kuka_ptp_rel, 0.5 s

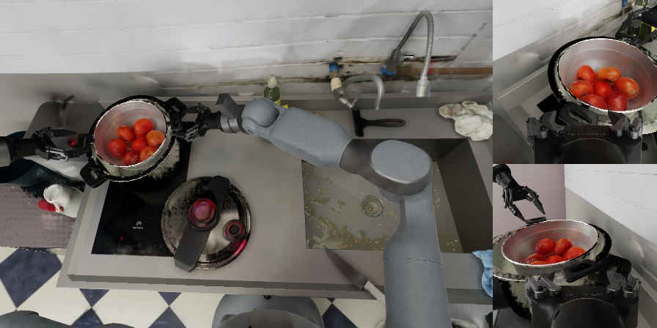R joints -156 -85 103 61 89 -7 -22, 614 286 184, 22 89 -39, 97 -24 -1, 86. L joints 114 18 -51 -47 -75 0 76, 539 581 199, 51 -53 -67, -72 -69 0, 86. Camera 139 6 899, 42 8 -91, 3 -100 -7

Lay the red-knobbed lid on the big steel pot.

R: PTP_REL {A1 5.49, A2 15.17, A3 -0.01, A4 16.20, A5 0.30, A6 -1.40, A7 0.19}
R: GRIP(86.0)
L: PTP_REL {A1 -28.79, A2 -35.00, A3 -20.00, A4 -33.35, A5 46.77, A6 30.56, A7 7.47}
L: GRIP(101.8)
